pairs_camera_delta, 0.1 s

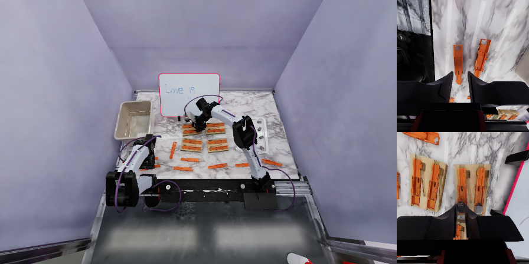R -10 -16 1061, -58 50 64, -16 -84 52, 19. L -294 201 951, -38 53 76, -19 -85 49, 41. Camera 957, 0 -49 -87

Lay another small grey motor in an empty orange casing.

R: position x=+10 y=-2 z=+2 rotation rx=+1.0 ry=+1.4 rz=-0.4 grip=-19 | L: position x=-6 y=+6 z=+0 rotation rx=-0.6 ry=-1.7 rz=+0.9 grip=+1
